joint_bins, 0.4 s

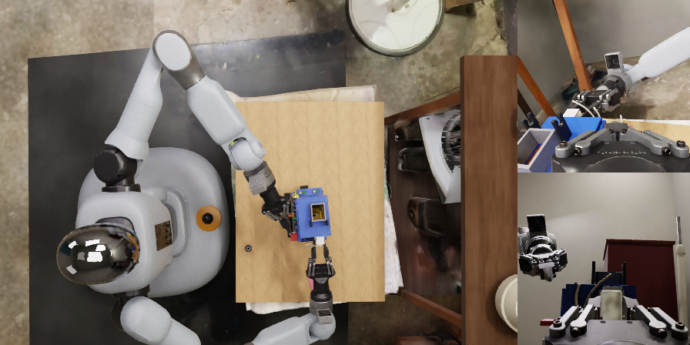R joints -13 50 -40 52 90 25 -85, 550 -98 252, 4 95 32, 100 -4 1, 27. L joints 136 34 -91 -119 -74 6 9, 460 -48 285, 35 -83 -43, -93 -26 -25, 0. Camera 343 132 1992, 2 1 -100, 99 -12 2

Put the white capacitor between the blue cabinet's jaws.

127 128 131 128 126 127 128 98 128 128 128 128 128 128 128 0
